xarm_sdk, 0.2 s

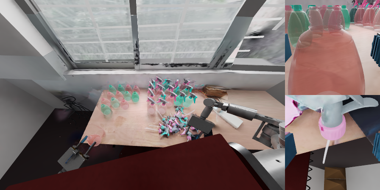R 125 -426 52, -46 40 -80, -66 -75 0, 74. L 233 338 104, 78 -63 -2, -63 -78 0, 74. Base. Head -11 51. Camera 60 -15 754, 61 -12 -78, -20 -98 0
right.set_servo_cartesian([125.1, -426.1, 51.6, 179.7, 37.2, -41.4])
right.set_gripper_position(850)
left.set_servo_cartesian([233.1, 338.3, 104.4, -177.8, -89.0, -40.9])
left.set_gripper_position(850)
base.move(0.0, 0.0, 0.0)
head.move(-11.4, 51.5)

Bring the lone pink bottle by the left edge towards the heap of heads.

right.set_servo_cartesian([125.1, -426.2, 51.6, 179.7, 37.2, -41.4])
left.set_servo_cartesian([242.1, 332.7, 104.3, -110.4, -89.7, -108.5])
base.move(-0.1, 0.0, 0.0)
head.move(-11.3, 51.4)
